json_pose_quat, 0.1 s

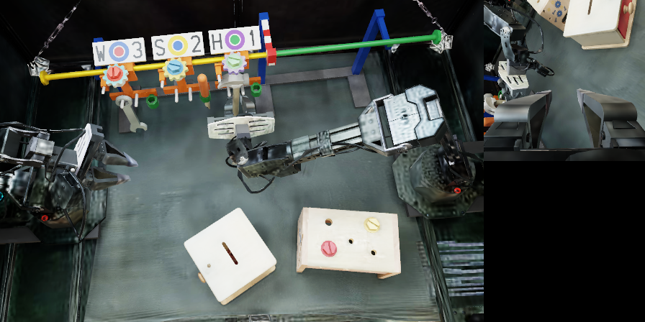R 198 19 160, 94 7 -34, 5 -100 -7, 14. L -12 244 252, -7 -78 -62, -54 55 -63, 29. Camera -309 23 1003, 37 -1 -93, -6 -100 -2
{"right": {"position": [0.198, 0.019, 0.160], "rotation": [0.042, -0.819, -0.001, -0.572], "gripper": 0.014}, "left": {"position": [-0.012, 0.244, 0.252], "rotation": [0.152, 0.241, -0.868, 0.406], "gripper": 0.029}}

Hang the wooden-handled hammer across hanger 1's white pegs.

{"right": {"position": [0.195, 0.020, 0.148], "rotation": [0.038, -0.819, -0.008, -0.572], "gripper": 0.000}, "left": {"position": [-0.011, 0.244, 0.253], "rotation": [0.151, 0.239, -0.868, 0.407]}}
